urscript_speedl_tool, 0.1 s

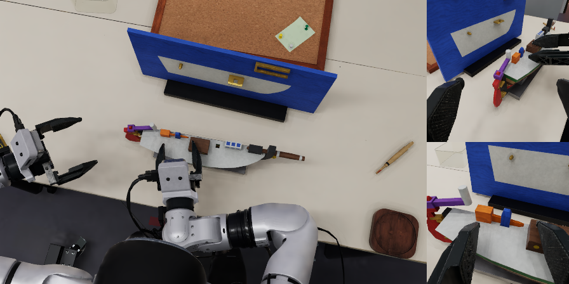R -67 832 215, -7 24 97, 100 -5 8, 52. L -233 781 213, 89 20 42, 43 0 -90, 81. Camera 940, 0 96 26, 100 0 0

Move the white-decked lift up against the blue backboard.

speedl(in_tool([-0.006, 0.095, 0.011, -0.52, 0.02, 0.11]), a=5) # right
rq_move(89) # right
speedl(in_tool([0.000, 0.000, 0.000, 0.00, 0.00, 0.00]), a=5) # left
rq_move(0) # left
